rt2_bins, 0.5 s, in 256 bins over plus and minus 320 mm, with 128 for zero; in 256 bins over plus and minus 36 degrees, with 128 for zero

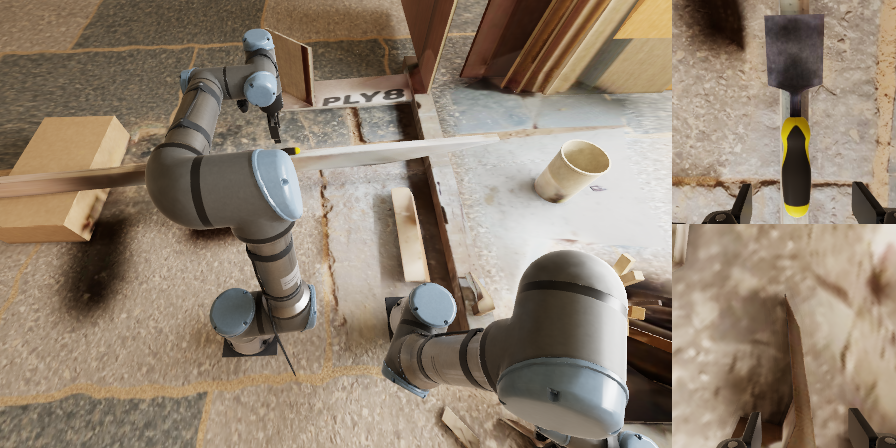R -308 -550 58, 1 0 -100, 80 -60 1, 62. L 583 169 309, 0 0 -100, 100 8 0, 69. Camera -198 2 1060, 49 -2 -87, -4 -100 0

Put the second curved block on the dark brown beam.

0 128 128 120 128 128 128 74 128 128 128 128 128 128 52
